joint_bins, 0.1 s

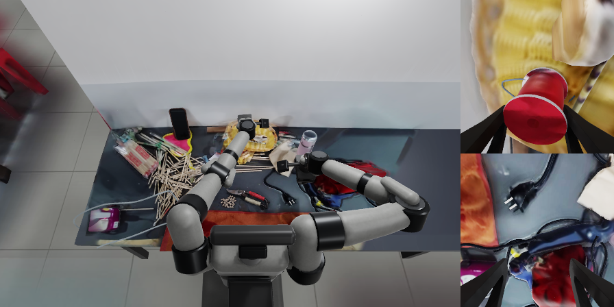R joints -72 74 -82 -126 4 41 -58, 338 -238 179, 0 0 -100, 100 -2 0, 58. L joints -42 -21 -21 -36 -69 29 -55, 643 -22 83, 37 -1 -93, -93 -5 -37, 49. Camera -145 35 1221, 50 1 -87, -1 -100 -2

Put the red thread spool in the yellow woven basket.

128 128 128 128 128 128 128 165 132 123 136 125 121 137 131 108
